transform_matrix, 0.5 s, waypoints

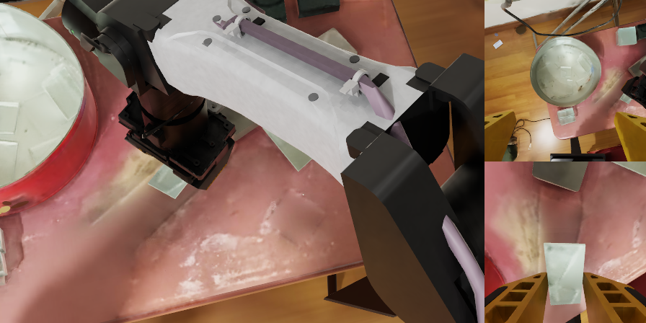R 282 56 67, 0 0 -100, -58 -81 0, 31. L 274 271 308, 47 0 -88, 0 -100 0, 94. Camera 0 0 701, 40 -1 -91, 0 -100 1
right matrix: 0.815 -0.580 0.003 0.282 -0.580 -0.815 0.002 0.056 0.001 -0.004 -1.000 0.067; gripper: 0.031
left matrix: 0.882 -0.005 0.470 0.274 -0.005 -1.000 -0.001 0.271 0.470 -0.001 -0.882 0.308; gripper: 0.094

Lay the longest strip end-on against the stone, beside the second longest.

right matrix: 0.989 -0.150 0.015 0.288 -0.151 -0.988 0.019 0.023 0.013 -0.021 -1.000 0.082; gripper: 0.025
left matrix: 0.882 -0.004 0.471 0.274 -0.005 -1.000 -0.001 0.271 0.471 -0.001 -0.882 0.308
